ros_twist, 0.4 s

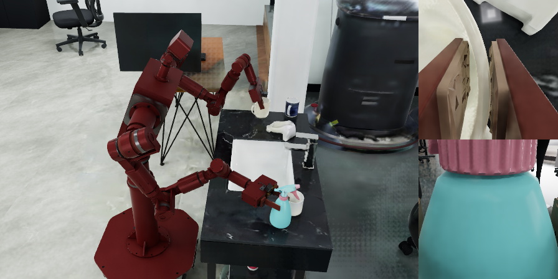R 680 -402 125, 82 -57 -1, -57 -82 0, 57. L 610 351 120, 38 -4 -93, -12 -99 -1, 8. Base. Camera 516 -1556 1193, -8 82 -56, 99 10 0

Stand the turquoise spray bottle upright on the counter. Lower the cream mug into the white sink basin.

right_twist: {linear: {x: -0.012, y: -0.001, z: 0.000}, angular: {x: 0.00, y: 0.00, z: -0.02}}
right_gripper: {position: 0.016}
left_twist: {linear: {x: -0.003, y: -0.014, z: 0.007}, angular: {x: -0.01, y: 0.00, z: 0.00}}
left_gripper: {position: 0.000}
cmd_vel: {linear: {x: 0.000, y: 0.000}, angular: {z: 0.000}}
